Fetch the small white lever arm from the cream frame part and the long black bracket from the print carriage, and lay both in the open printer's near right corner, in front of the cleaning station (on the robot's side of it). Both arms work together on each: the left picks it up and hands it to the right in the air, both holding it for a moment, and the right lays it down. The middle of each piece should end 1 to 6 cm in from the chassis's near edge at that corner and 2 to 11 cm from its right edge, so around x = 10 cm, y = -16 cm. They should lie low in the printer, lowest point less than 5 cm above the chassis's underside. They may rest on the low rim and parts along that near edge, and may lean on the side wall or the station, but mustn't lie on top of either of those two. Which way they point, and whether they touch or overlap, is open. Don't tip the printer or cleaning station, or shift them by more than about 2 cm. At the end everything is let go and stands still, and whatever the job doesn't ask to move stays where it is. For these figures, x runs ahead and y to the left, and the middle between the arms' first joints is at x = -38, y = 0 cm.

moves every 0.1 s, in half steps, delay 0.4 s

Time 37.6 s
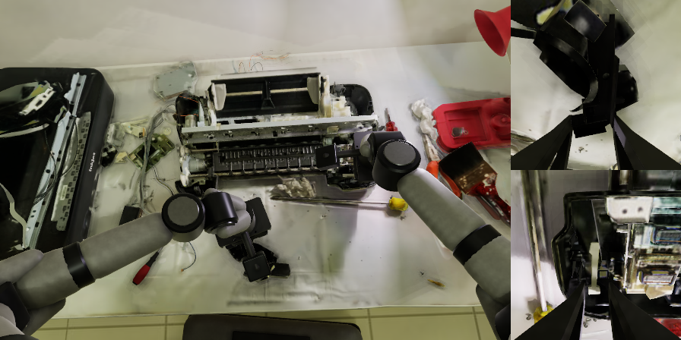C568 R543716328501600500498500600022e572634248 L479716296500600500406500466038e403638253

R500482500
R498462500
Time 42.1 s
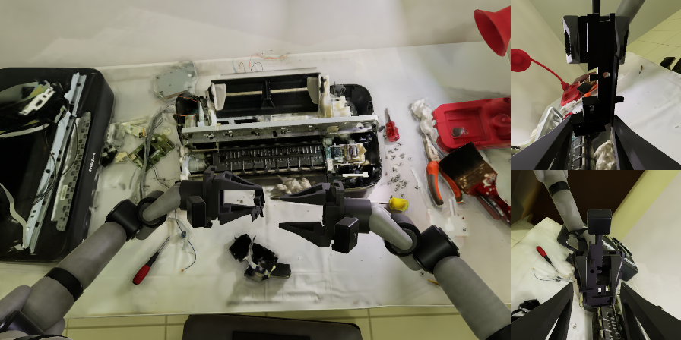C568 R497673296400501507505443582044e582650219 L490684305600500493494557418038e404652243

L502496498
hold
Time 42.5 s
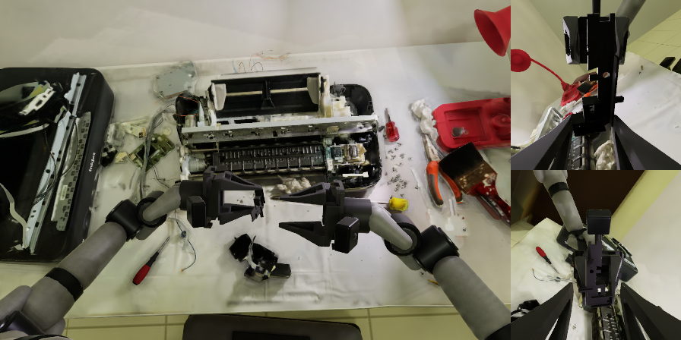C568 R497673296400501507506443582044e582650219 L490683305600500493494557418038e404653243

hold
R492502499
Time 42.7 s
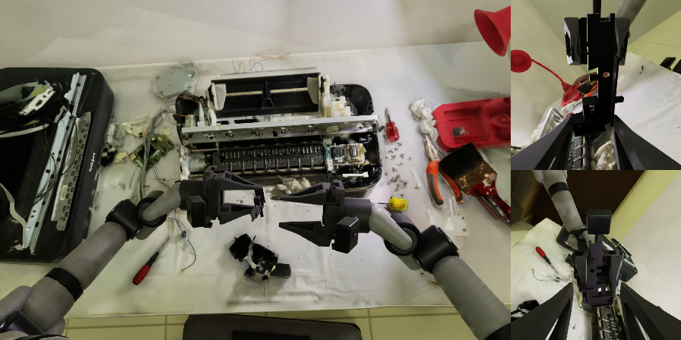C568 R497673296400500507506443582044e582650219 L490683305600500493494557418038e404653243

R484500499
R468500500498502500500
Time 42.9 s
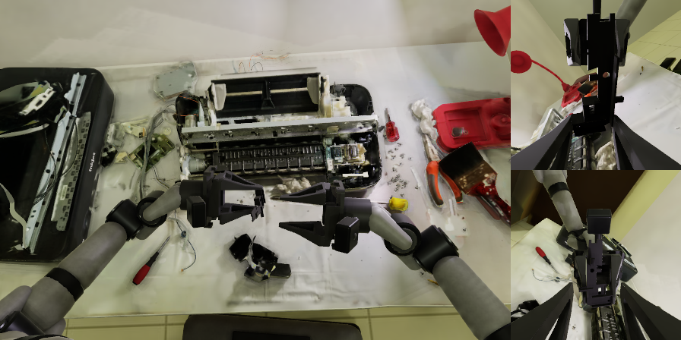C568 R497673296400500507506443582044e581650219 L490683305600500493494557418038e404653243

R456500501496502500500
R452496500
R460496503
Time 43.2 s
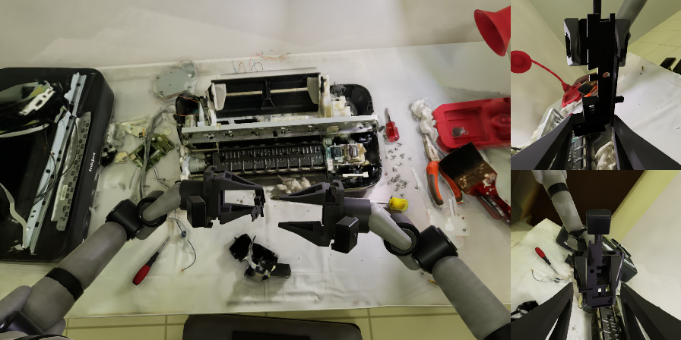C568 R496672296400500507506442582044e581651219 L490683305600500493494557418038e404653243

R474496504
R482496503
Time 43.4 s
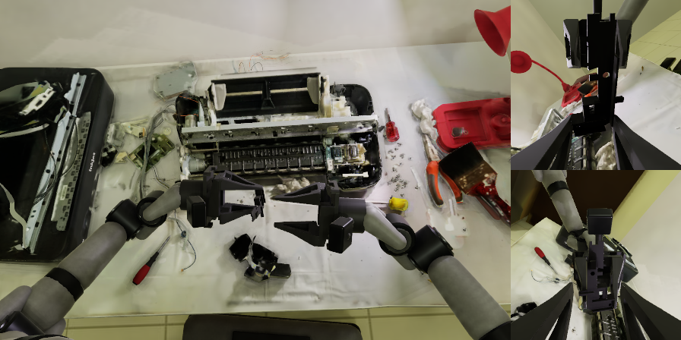C568 R492673295400500507506444582044e580652220 L490683305600500493494557418037e404653243

R490496503
R494496500
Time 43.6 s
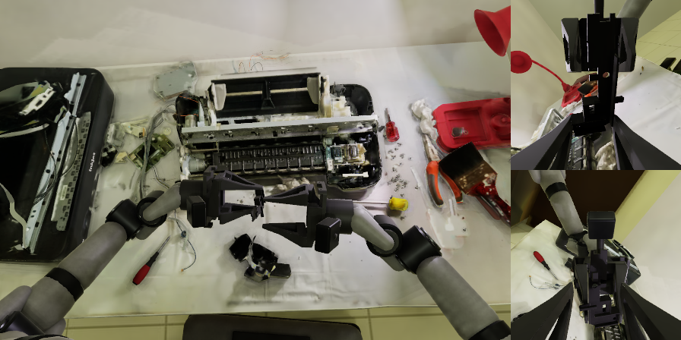C568 R488673296400500507506444583044e579654220 L490683305600500493494557418037e404653243

R496498502500502500468
R498500502498502500468
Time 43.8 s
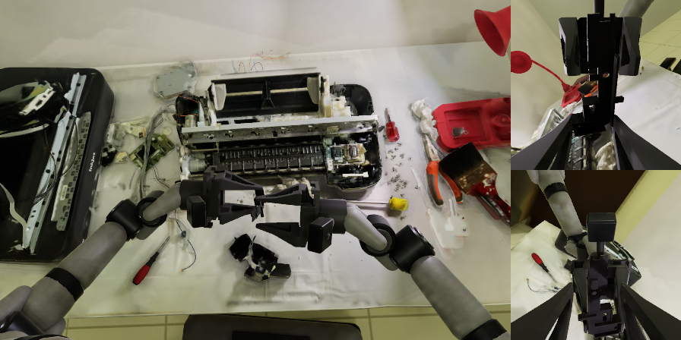C568 R487673296400500507506444583044e578655220 L490683305600500493494557418037e404653243

R498500502498502500481
R498500502500502500493
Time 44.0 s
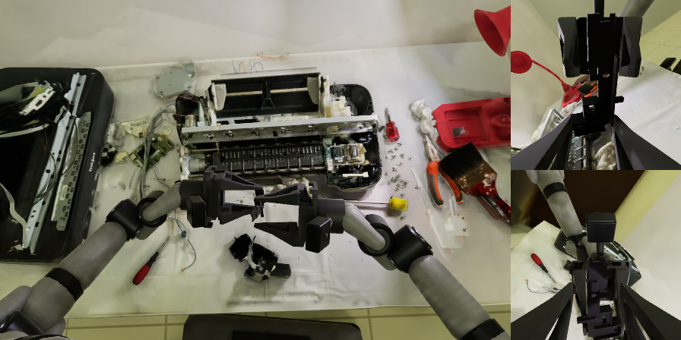C568 R487673296400500507506444583044e578655220 L490683305600500493494557418037e404653243

R498500502500502500493
R498498500500500500493
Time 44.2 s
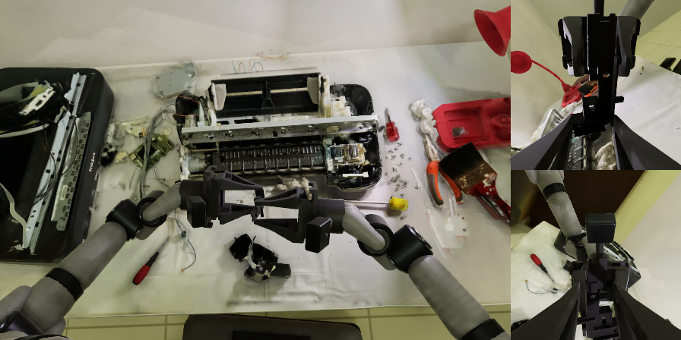C568 R486673296400500507506444583020e578655220 L490683305600499493495557418037e404653243

hold
hold
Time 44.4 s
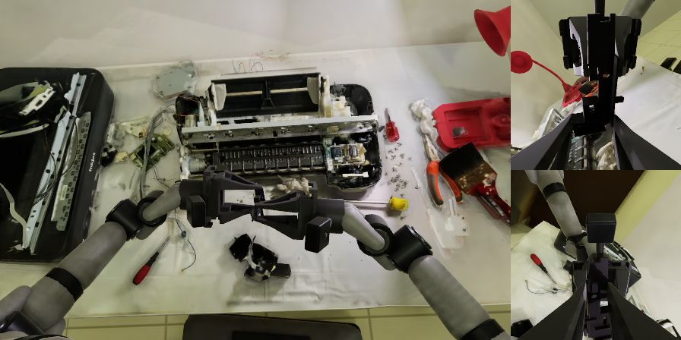C568 R486673296400500508506444583020e578655220 L490683305600499493495557418037e404653243

hold
hold
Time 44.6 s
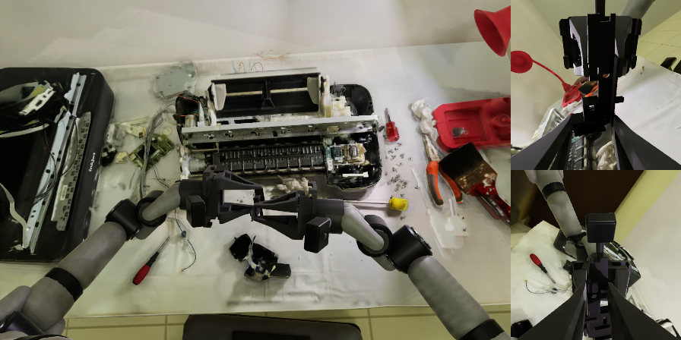C568 R486673296400500508507444583020e578655220 L490683305600500493495557418037e404653243

L500500500500500500518
L500500500500500500518
L500500500500500500513
hold
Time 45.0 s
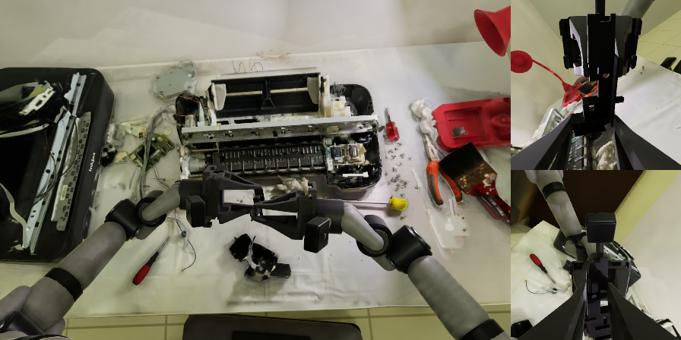C568 R486673296400500508507444583020e578655220 L490683305600500493495557418037e404652243

hold
hold
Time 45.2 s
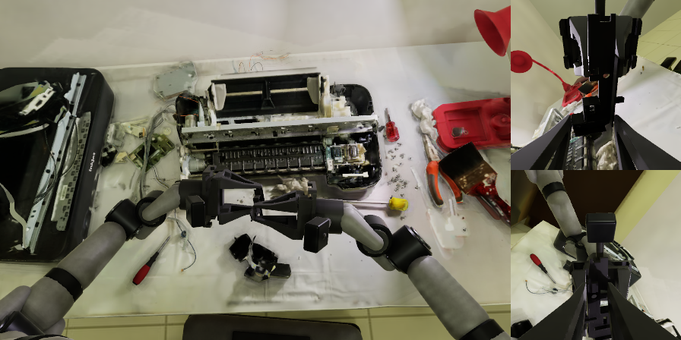C568 R486673296400500508506444583020e578655220 L490683305600500493495557418052e403652243

hold
L492500501
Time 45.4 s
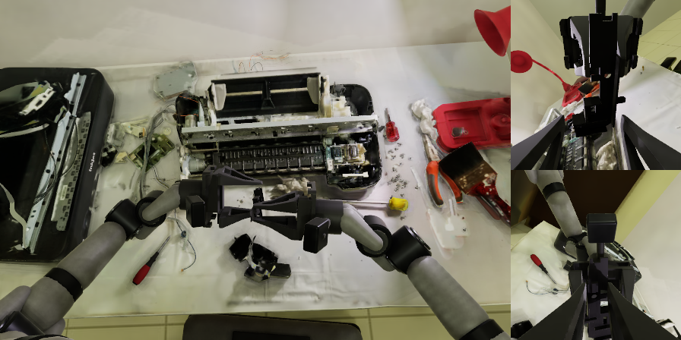C568 R486673296400500508506444583020e578655220 L490683305600500493495557418053e403652243

L486500501
R508502499 L472500500
R514502501500500498490 L458498501
R525510506495504490490 L436496499
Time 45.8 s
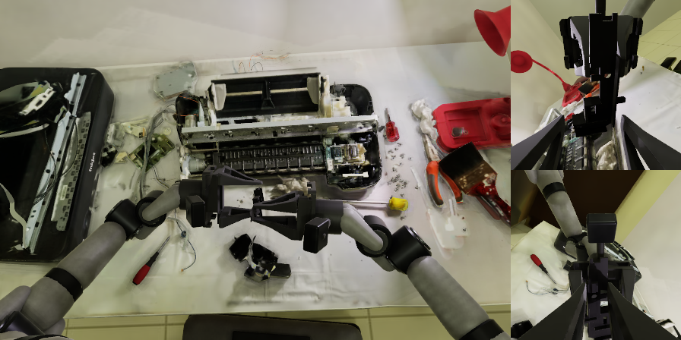C568 R486673296400500508506444583020e578655220 L490683305600500493495557418053e403652243

R535516509493504483490 L421490496
R548522522490508469490 L411484491
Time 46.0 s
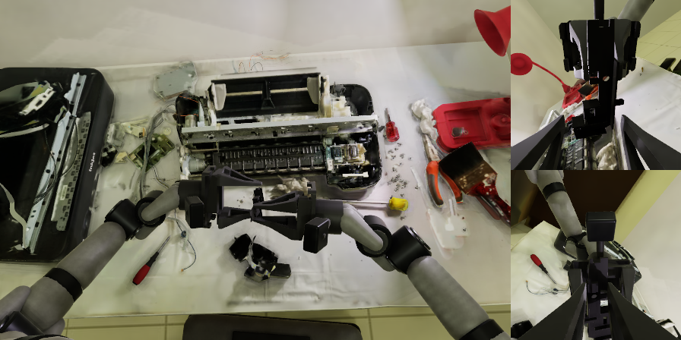C568 R486673296400500508506444583020e578655220 L488682304600498492495558419053e403652242

R555526532489510461490 L411482487
R559532540486512451490 L423484486
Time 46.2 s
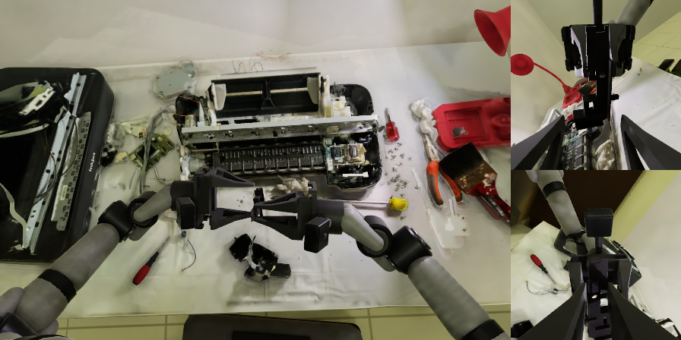C568 R487674295400502508506445584020e579653220 L483681304600498492495558418053e401650241

R562540545484514443490 L437484485
R561540543481514439490 L455488487
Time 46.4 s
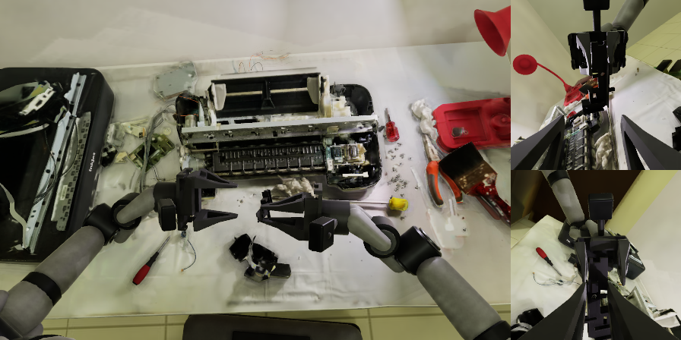C568 R491676297401512510502449586020e582649220 L475680303600498493495558418053e397646240

R559542540481514439490 L469492492
R557544538481512439504 L486494497
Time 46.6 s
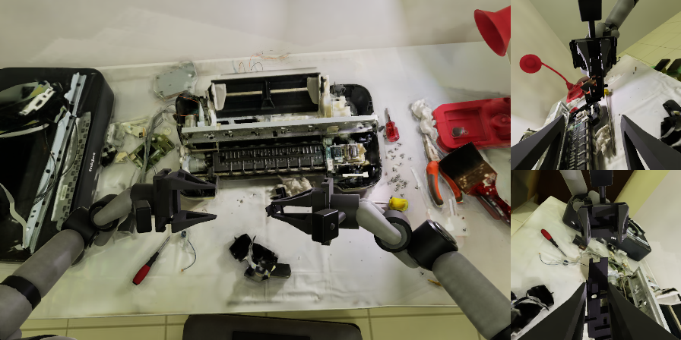C568 R497680301405528513499453588020e586643221 L466678301600499493495558418053e394642239

R557540542481512439500 L496498498
R554536546482514441490 Le499508492
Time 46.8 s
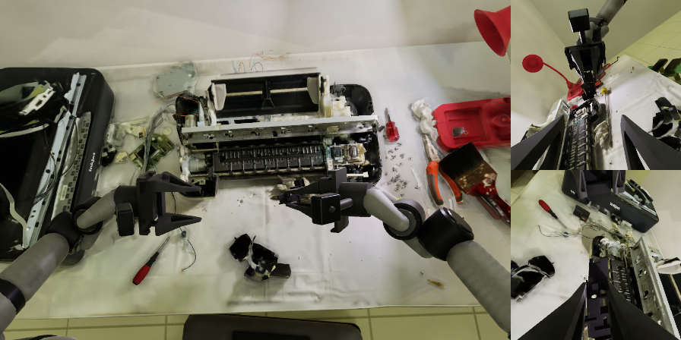C568 R503684306414548517495460591020e588637223 L461677300600499494495557418053e392640238

R550534548482514441490 Le499510492
R552536548482514443504
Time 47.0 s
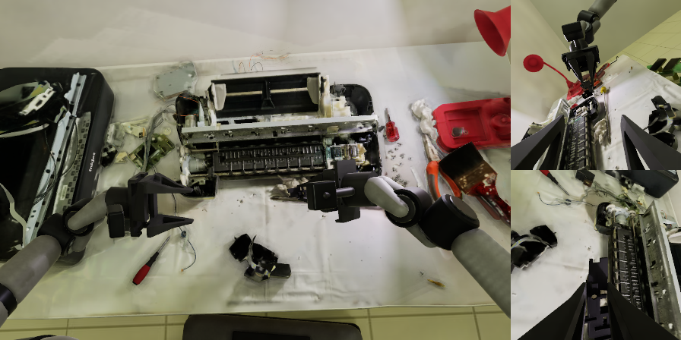C568 R510690310428568516492469595020e588633226 L459676300600500494495557418053e391639238

R548532547482512445500 L498506500
R539536541484512453490
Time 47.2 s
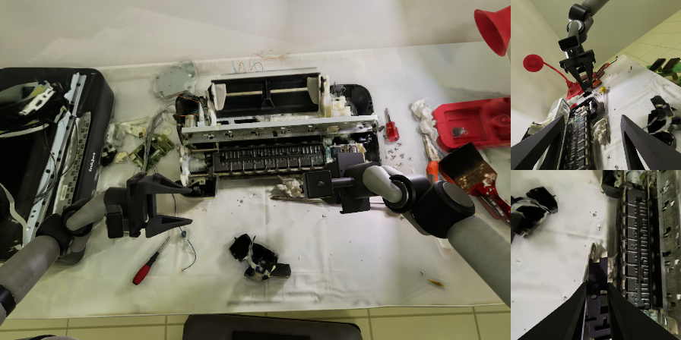C568 R516693314445583514490477597020e586631231 L460675299600499492494558419053e391639237

R531538536487510459490 L496500504
R520542525490506471504
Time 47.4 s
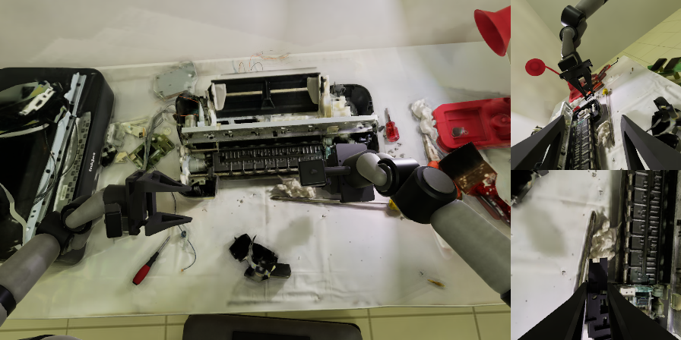C568 R522699318465593510492486599020e583631237 L460674299600499492495559419053e391639237

R513540519493504481500
R507538510495504490490
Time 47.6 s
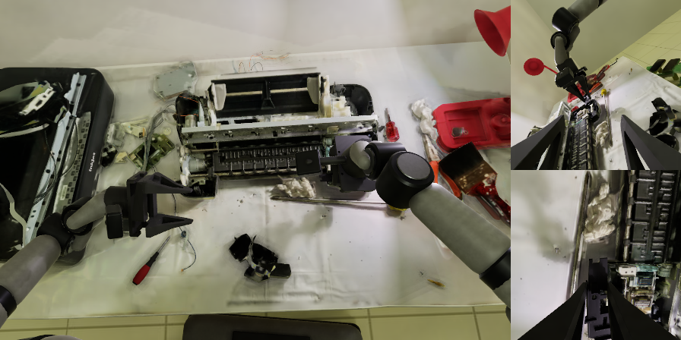C568 R527703322483598506494493600020e578631243 L460675299600499492495558419053e391639237

R502536502498502494490
R500528498500500498504
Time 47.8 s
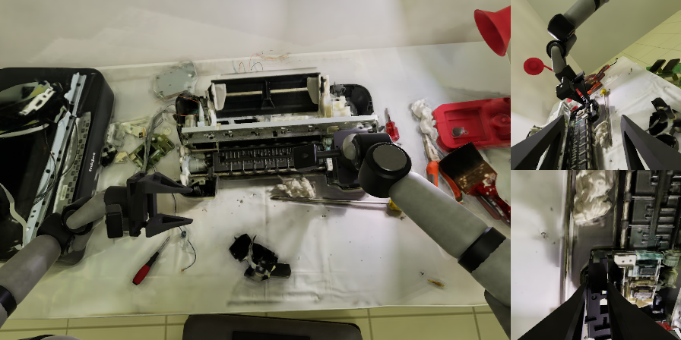C568 R530707325495600502496498600020e573632248 L460675299600499492494558419053e391639237

R500526496 Le499510492
R502516498498500500490 Le501512492
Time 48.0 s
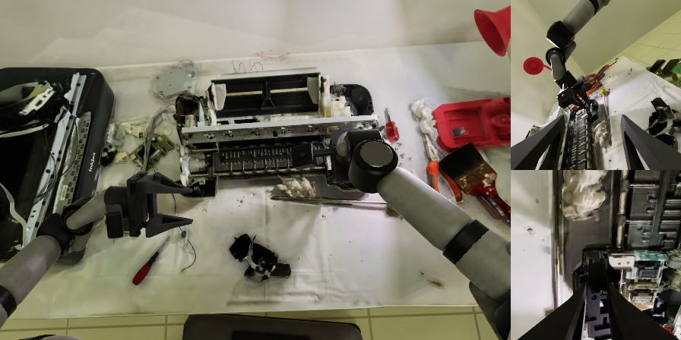C568 R531711326499600501497499600020e571633250 L460675299600499492494558419053e391639237

R502510502 L504500496
R500506500500500500504 L504502496
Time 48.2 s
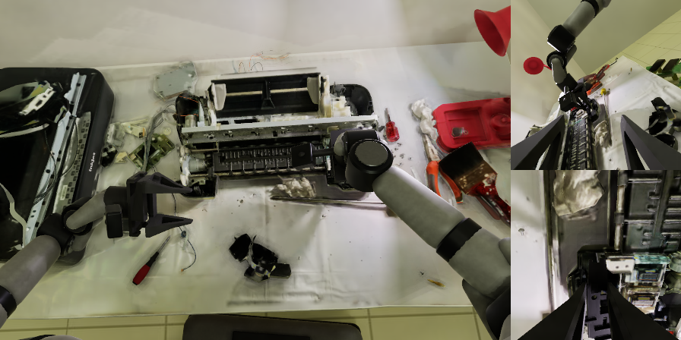C568 R531712327500600501498499600020e570634251 L460675299600499492494558419053e391639237

R500504500
R500502500500500500490
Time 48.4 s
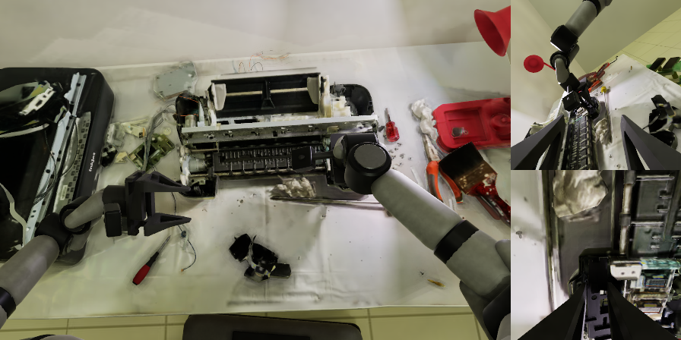C568 R531715326500600500499500600020e569635251 L459675300600500494495558419053e391640236

hold
R500502500500500500504
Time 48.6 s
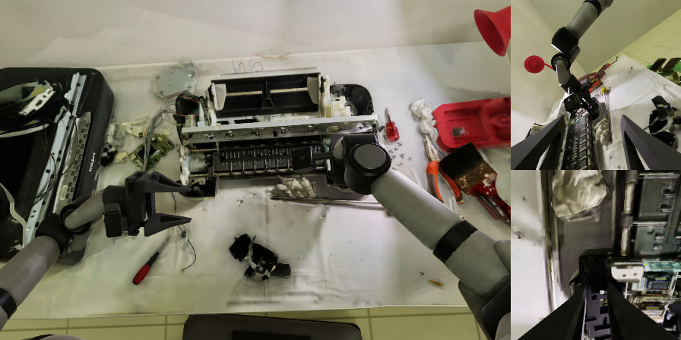C568 R531715326500600500498500600020e569635251 L459675300600500493495558419053e391640236

hold
R500502500500500500490
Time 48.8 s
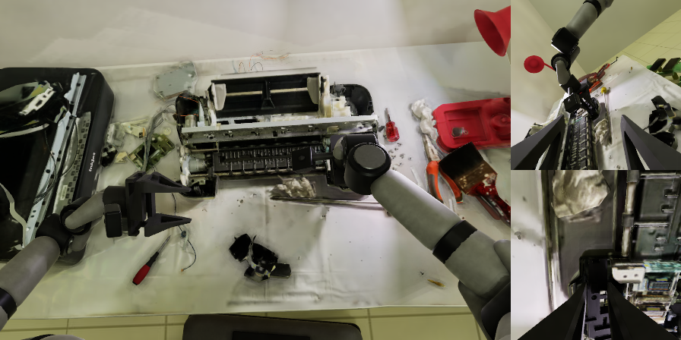C568 R531715326500600500498500600020e569635251 L459675300600499493495558419053e391640236

hold
R500502502500500500504
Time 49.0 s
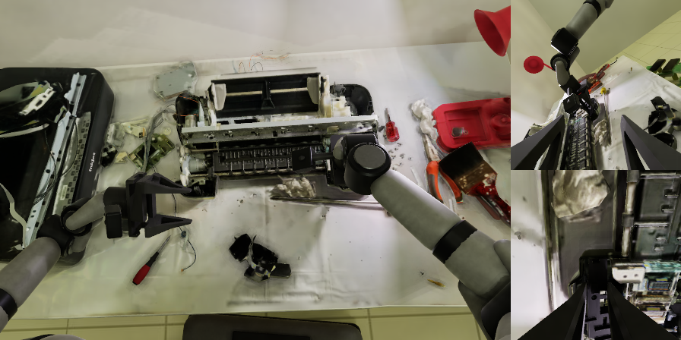C568 R531715326500600500498500600020e569635251 L459675300600499493495558419053e391641235

R500502500500500500514
R500502500500500500511
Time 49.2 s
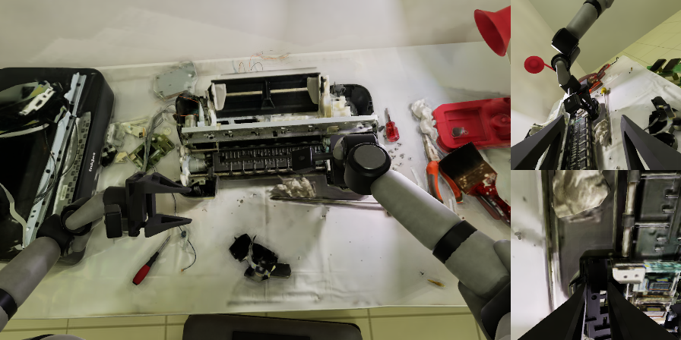C568 R531715326500600500498500600020e569635251 L459675300600499493495558419053e391641235

R500500500500500500507
hold
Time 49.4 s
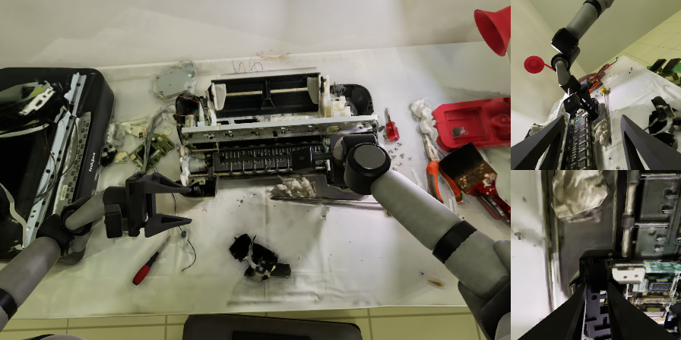C568 R531715326500600500498500600020e569635251 L459675300600499493495558419053e391641235

hold
hold
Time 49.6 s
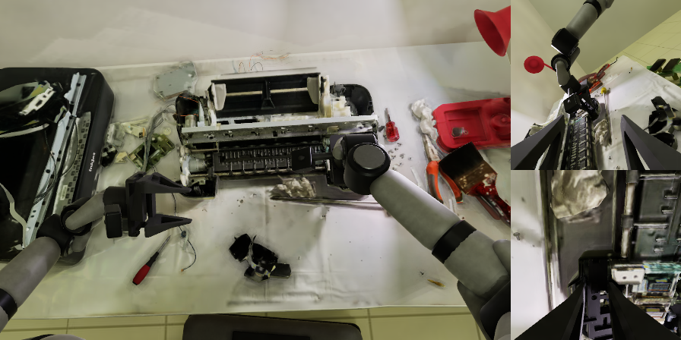C568 R531716326500600500498500600029e569635251 L459675300600499493495558419053e390641235

R500494500
R500488500
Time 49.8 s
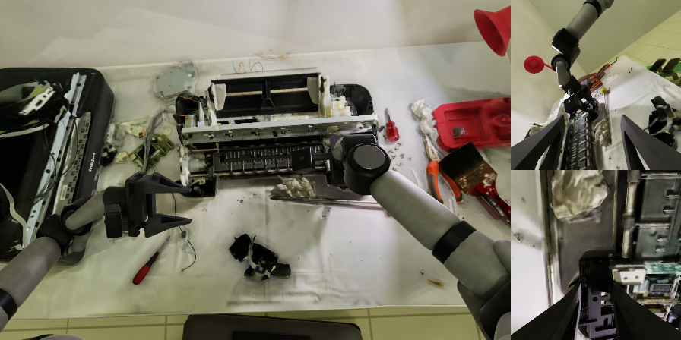C568 R531716326500600500498500600029e569635251 L459675300600499493495558419053e390641235

R504470500
R506452500
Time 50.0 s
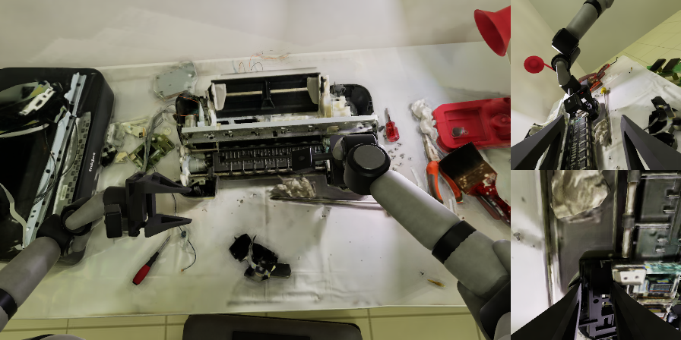C568 R531716326500600500498500600029e569635251 L459675300600499493495558419053e390641235

R516434499
R524426496
R524428496
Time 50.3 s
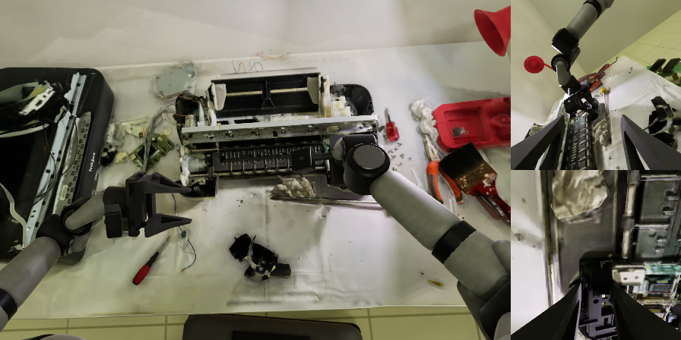C568 R530714326499600500497500600029e569634251 L459675300600499493495558419053e390641235

R524434496
R520450496
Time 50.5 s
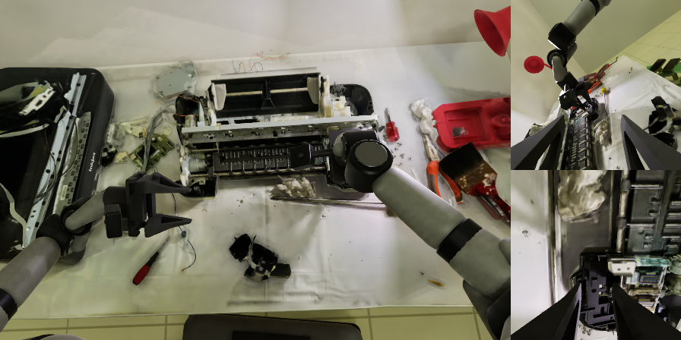C568 R531708326499600500496499600029e571631250 L459675300600499493495558419053e390641235

R518464497
R510480495
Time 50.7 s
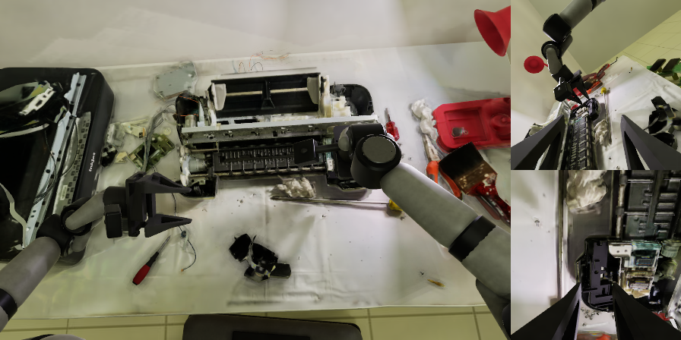C568 R532703326499600500496500600029e573629250 L459675300600499493495558419053e390641235

R506490496e502482502
R502494496e500486502
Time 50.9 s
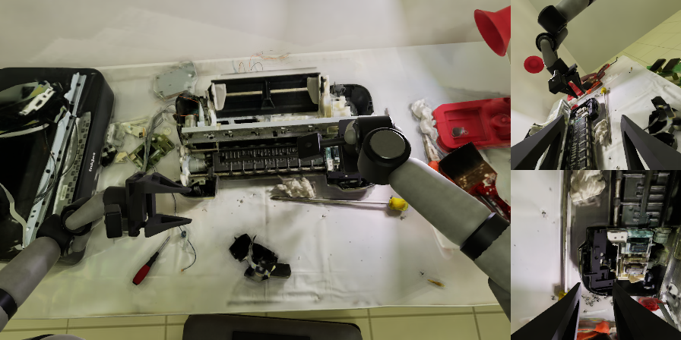C568 R534696326500600501496499600029e575625249 L459675300600499493495558419053e390641235

R506494502
R508500499
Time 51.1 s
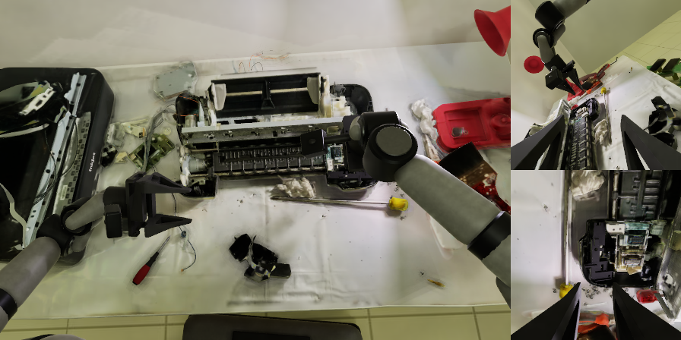C568 R535694326500600500497500600029e576623249 L459675300600499493495558419053e390641235

R508500499
R506500500
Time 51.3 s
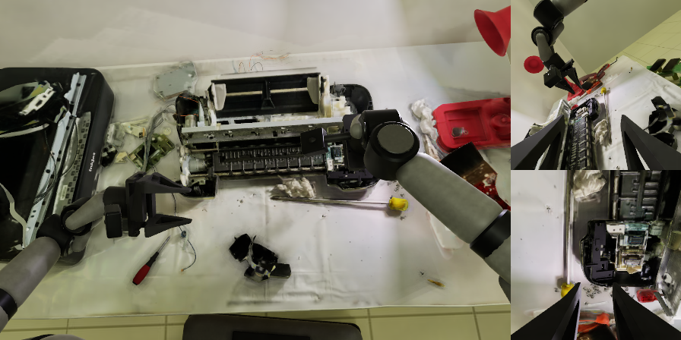C568 R534693326499600500496500600029e576622249 L459675300600499493495558419053e390641235

R504500500
hold
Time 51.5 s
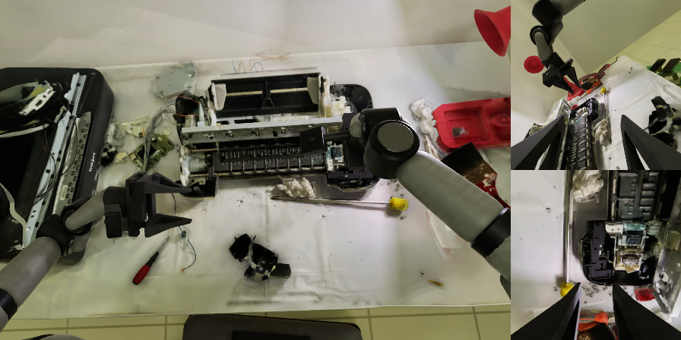C568 R534693326499600500496500600029e576622249 L459675300600499493495558419053e390641235

hold
hold
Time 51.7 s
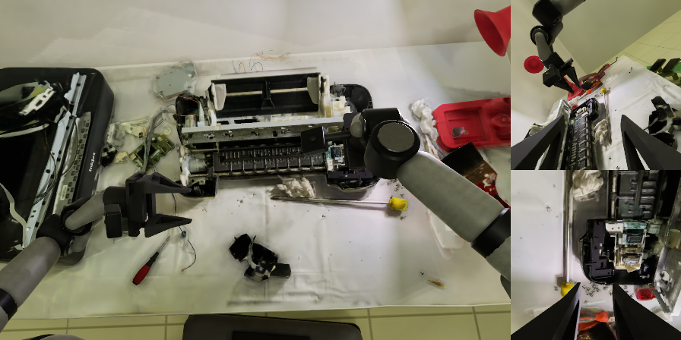C568 R535693326499600500497500600029e576622249 L459675300600499493495558419053e390641235

hold
hold
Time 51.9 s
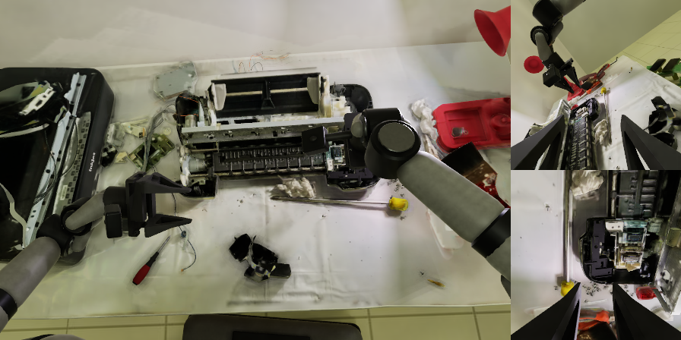C568 R535693326499600500497500600029e576622249 L459675300600499493495558419053e390641235

hold
hold
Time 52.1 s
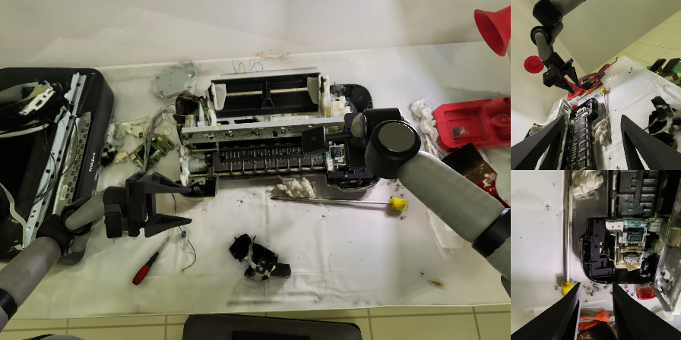C568 R535693326499600500497500600029e576622249 L459675300600499493495558419053e390641235

hold
hold
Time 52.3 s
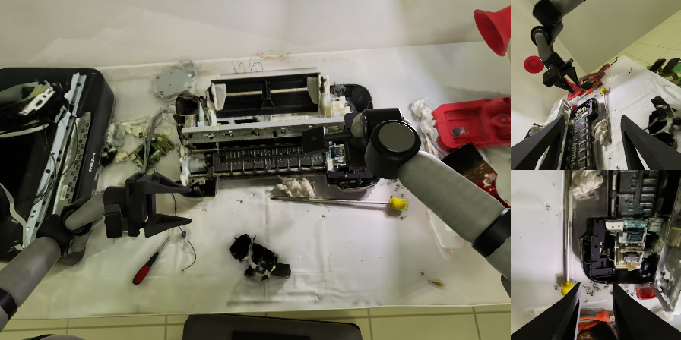C568 R535693326499600500497500600029e576622249 L459675300600499493495558419053e390641235

hold
hold
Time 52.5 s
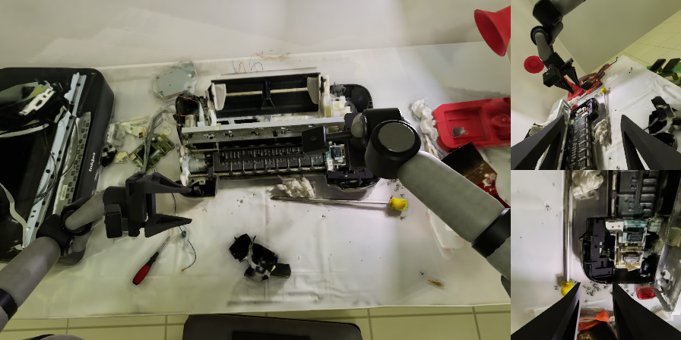C568 R535693326499600500497500600029e576622249 L459675300600499493495558419053e390641235

hold
hold
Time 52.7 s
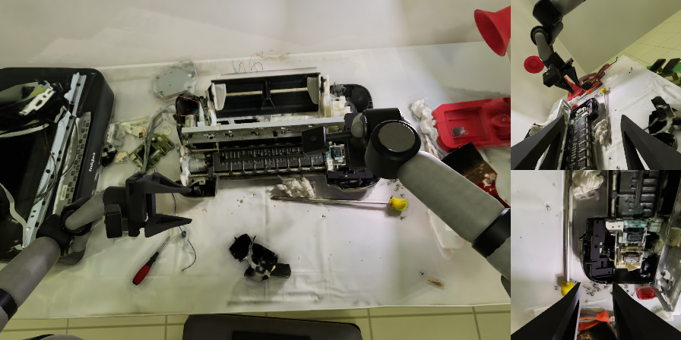C568 R535693326499600500497500600029e576622249 L459675300600499493495558419053e390641235

done
